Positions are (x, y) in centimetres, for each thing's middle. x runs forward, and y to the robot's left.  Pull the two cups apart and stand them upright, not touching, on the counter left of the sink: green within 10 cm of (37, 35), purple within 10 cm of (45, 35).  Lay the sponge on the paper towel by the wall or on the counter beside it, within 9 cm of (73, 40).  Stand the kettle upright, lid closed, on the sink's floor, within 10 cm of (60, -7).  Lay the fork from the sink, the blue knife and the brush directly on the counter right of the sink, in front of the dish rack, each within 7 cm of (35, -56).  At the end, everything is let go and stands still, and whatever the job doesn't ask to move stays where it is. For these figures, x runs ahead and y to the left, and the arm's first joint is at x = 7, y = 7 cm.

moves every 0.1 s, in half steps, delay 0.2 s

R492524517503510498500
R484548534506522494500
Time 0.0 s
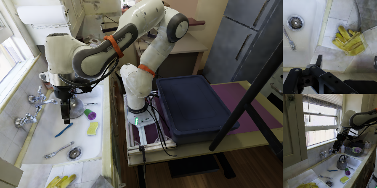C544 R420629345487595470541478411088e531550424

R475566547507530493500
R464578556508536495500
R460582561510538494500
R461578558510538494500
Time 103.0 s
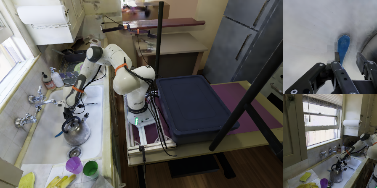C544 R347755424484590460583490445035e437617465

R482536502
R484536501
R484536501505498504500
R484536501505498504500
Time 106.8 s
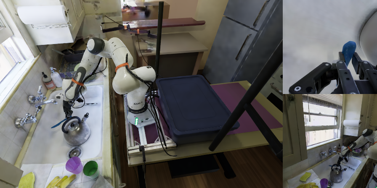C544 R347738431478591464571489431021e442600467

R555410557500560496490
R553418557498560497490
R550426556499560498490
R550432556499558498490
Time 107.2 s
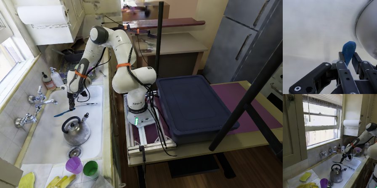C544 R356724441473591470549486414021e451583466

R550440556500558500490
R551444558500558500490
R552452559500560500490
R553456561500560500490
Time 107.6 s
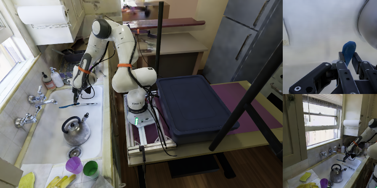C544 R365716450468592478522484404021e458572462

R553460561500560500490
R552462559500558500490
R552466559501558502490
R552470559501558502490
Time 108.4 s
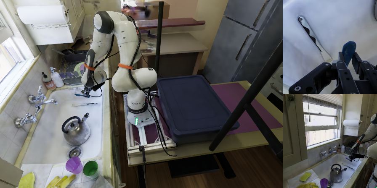C544 R385710467464593496464482408021e465560454

R549478562500558504490
R548480564500558504490
R547480567502558506490
R547482570500558507490
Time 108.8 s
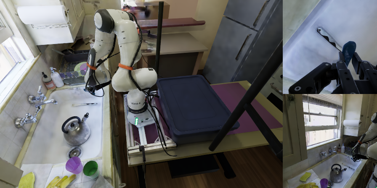C544 R396709475466594505439482423021e467557451

R543480575500558507490
R542482580500556507490
R523484562502540506490
R511482566504536507490
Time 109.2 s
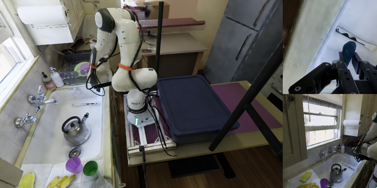C544 R407708485468594514419481444021e469555450

R507482574505536508490
R496484564505528508490
R479484575507520507490
R466486588508512509490
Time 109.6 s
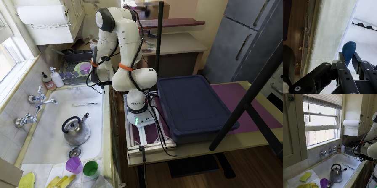C544 R414707494471594521410481461021e471555450

R456486602510510508490
R444492606509504506490
R433502604505498504490
R428510596503492501490
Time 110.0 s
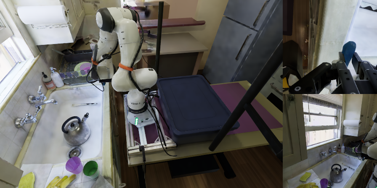C544 R415704505472592527407481467021e471555450

R436514571501492502490
R440524559500490500490
R444532550500490500490
R449536547502490499490
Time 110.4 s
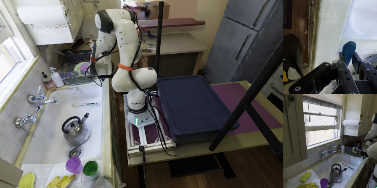C544 R410702516471591529408482466021e469557452

R451540538502490499490
R457542530500492500490
R460542523500492500490
R463540521501494502490
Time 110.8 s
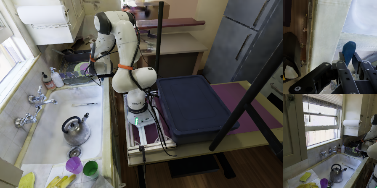C544 R408705521472592528408483464021e466560455

R465538520501494502490
R465534520501494502490
R465534523503494501490
R466528521504494502490
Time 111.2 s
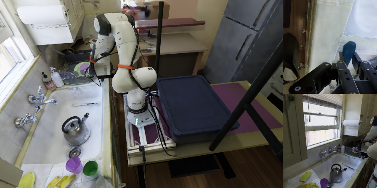C544 R407709522472592527409483463021e465563457

R467522519504494502490
R467518516504494502490
R469514518504496502490
R469512518504496502490
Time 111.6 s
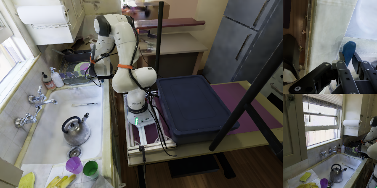C544 R406711522472592527409483463021e464564459

R467512516504496502490
R473512513
R480512510
R491508508
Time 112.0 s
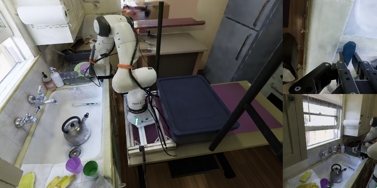C544 R404711523471592527409483462021e463566459

R499502506
hold
R503494498
R502494496
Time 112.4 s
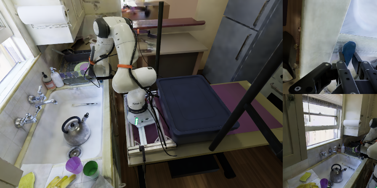C544 R402713525471592528410483461021e462568461

R502494496
R502494496
R502494496
R502494496
R502494496
R502494496
R502496496
R503496493
R503498493
R503498493
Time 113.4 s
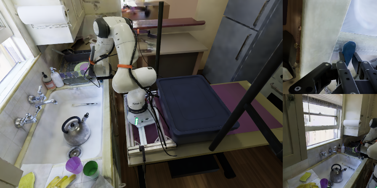C544 R402713525470591528410483461021e462568461

hold
hold
hold
R498500501498500501514
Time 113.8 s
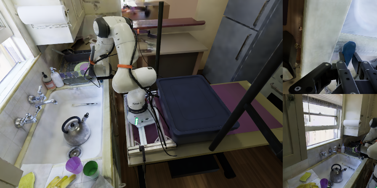C544 R403713524471591528410483460021e462567460

R498500501498500501508
R498500501498500501508
hold
hold
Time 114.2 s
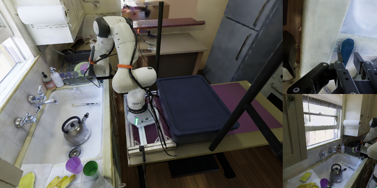C544 R402712524470591528410483460027e462567460

hold
hold
hold
hold
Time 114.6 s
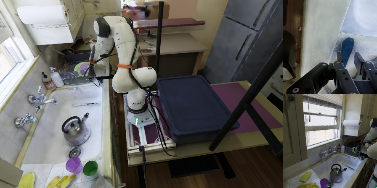C544 R403712524470591528410483461028e463567461

hold
hold
hold
hold
hold
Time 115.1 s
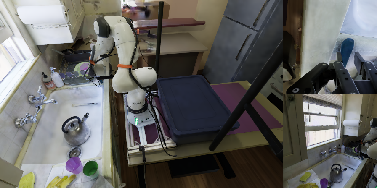C544 R402712524470592527410482461028e463567460

R504462500503500501500
R508424497504502502500
R508418502507500503500
R512428504507500503500
R513454527509496504500
R509478551512492504500
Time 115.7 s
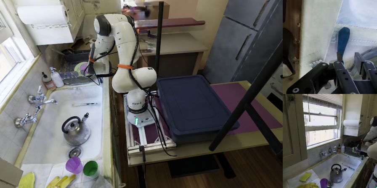C544 R402705526469590529410482460028e465563458

R505498575512488504500
R500510593512486504500
R492518595512486504500
R488524574508488502500
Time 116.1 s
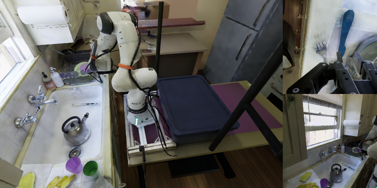C544 R403699532466588533412482457028e470561458

R483528563506488501500
R481526552504488502500
R482524550504488502500
R485522547504490502500
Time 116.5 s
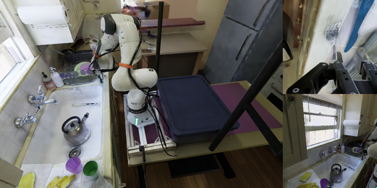C544 R404700543464587534414483452028e473566464

R488522541504492502500
R488520534501492502500
R487520527501492502500
R488518526501492502500
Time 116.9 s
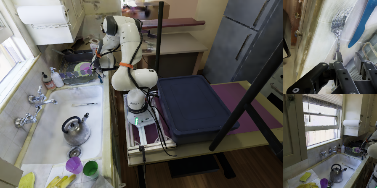C544 R403701549462586534415483450028e475569467

R488518526503492501500
R489518524503494501500
R490518518503494501500
R490518511
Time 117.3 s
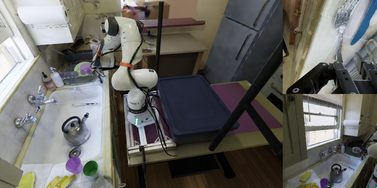C544 R403701552461586533416482448028e476571469

R493518507
R492516505
R492514505
R492514505
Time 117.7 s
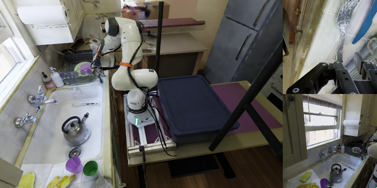C544 R402702553461586533417483447028e476572470

R493512504
R495510503
R497506502
hold
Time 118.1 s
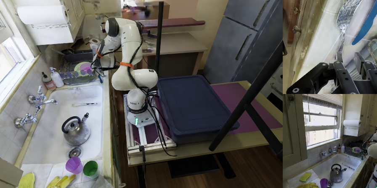C544 R402703554461586533418483446028e476573471

hold
R500496500
R502496499
R502496499
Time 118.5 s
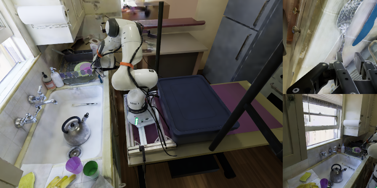C544 R401704554460586532418483445028e476574472

R503496501
R503496501
R502496499
hold
hold
R502500496
R502500496
R502500496
R502500496
R502500496
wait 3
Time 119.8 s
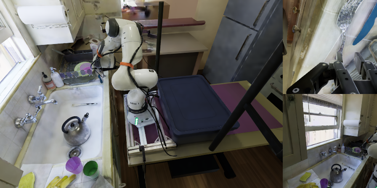C544 R401704554460586533418483446028e476574472

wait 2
R498508501502502496496
R498518504505502492500
R496528505506502491500
R493532504506502491500
R491530508505502492500
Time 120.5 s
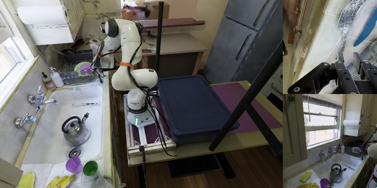C544 R402705554461586534417484446024e474574471

R492526510504504495500
R492526514
R492528517
R490532518
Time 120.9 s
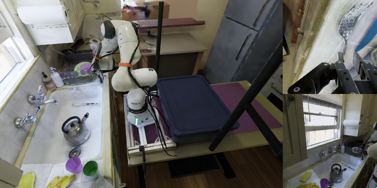C544 R402708553465587535417488445024e470575470

R490534518
R488532519
R486526519
R486522519
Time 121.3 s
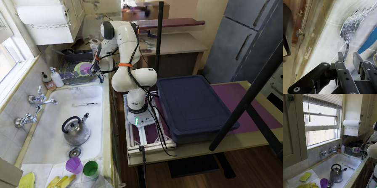C544 R402710553465587536417489446024e469576471

R485518517
R486516516
R488516515
R490516514
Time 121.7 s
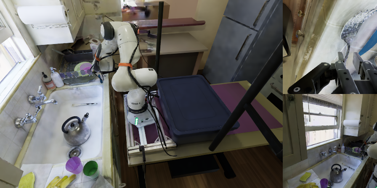C544 R402711553465587536417489446024e468577471

R492512510
R494508506
hold
hold
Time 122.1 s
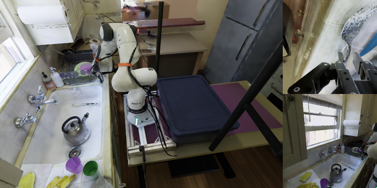C544 R401713555465586537416489447024e467579472

R503498498
R505498497
R505498497
R505498497
R505498497
R505498497
R505498497
R505498497
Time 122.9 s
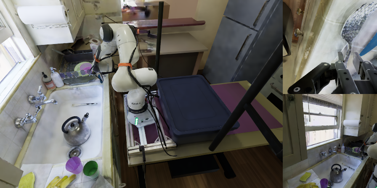C544 R400713556465586537416489447024e466580472

R504498495
R504498495
R502498496
R502498496
R502498496
R502498496
R502498496
R502500496
R500500496
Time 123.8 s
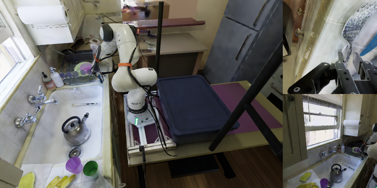C544 R401713556465586537416489447024e466580472

hold
hold
hold
hold
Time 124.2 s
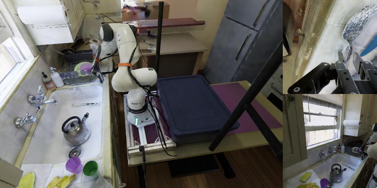C544 R401713555466586537416489447024e467580472

R497500499499500498475
R497498499499500498475
R497498499500500500478
R497496502502500499488
R497496502502500499492
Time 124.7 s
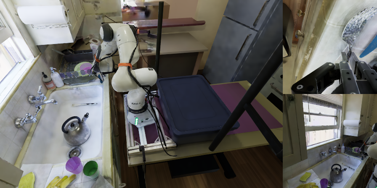C544 R401713555466587536416489447010e467579472

R497496502502500499492
R498496504502500499492
R499496503
R502498503
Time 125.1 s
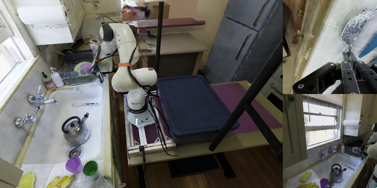C544 R400713555466587536416489447008e466579472

R502500503
hold
hold
hold
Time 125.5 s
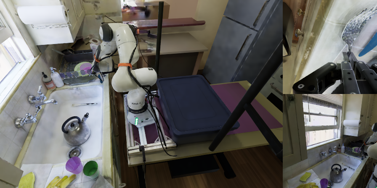C544 R401712555466587537416490446008e466579471

hold
R500484504
R503468508
R509464514
R513466517
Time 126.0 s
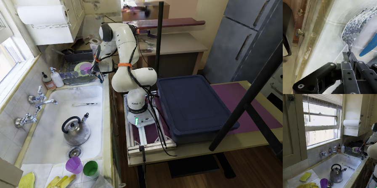C544 R401712555466586537416490447008e466579471

R519482519
R522496519
R519504514
R512512511
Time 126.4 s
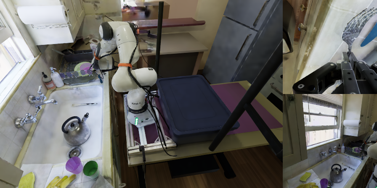C544 R402707558466586538416490447008e467576470

R505518508
R503522508
R501528509
R502532511
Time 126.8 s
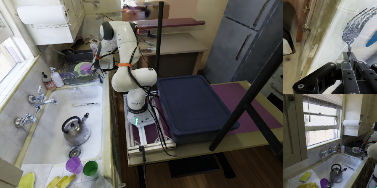C544 R404708559467587538415490448008e468576470

R500530512
R500524514
R496518517
R496514517502496503492
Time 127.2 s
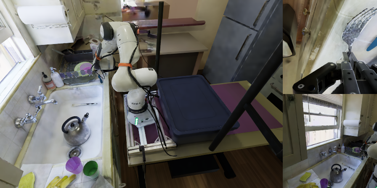C544 R404710558468587537415490449008e468577471

R496512517504494502492
R496512517502494503492
R495510515
R495508510
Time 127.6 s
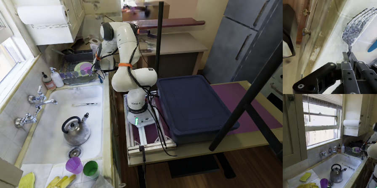C544 R405711558467587537415490448008e468578472

R497504507
R496502500
R494498499
R496496498
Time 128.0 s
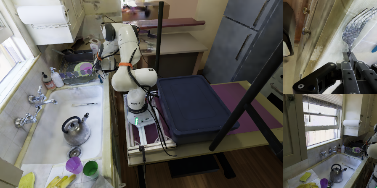C544 R405712560466587536416489447008e470580474

R499496498
hold
R503498498
R503498498
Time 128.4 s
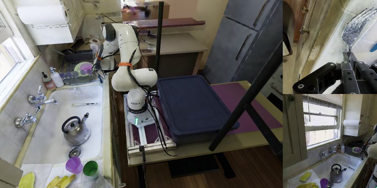C544 R404712560465586536416489446008e470580474

R503498498
R503500498
R502500496
R502500496
R502500496
R502500496
R503500498
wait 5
R499496498500502500516
R499496498500502500516
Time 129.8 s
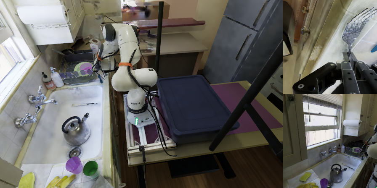C544 R404712560465586536416489446008e470580474

R502496499500502500516
R501496497500502500508
hold
hold
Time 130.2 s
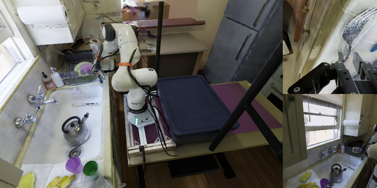C544 R404712560465586537416490446024e470580474

hold
hold
hold
hold
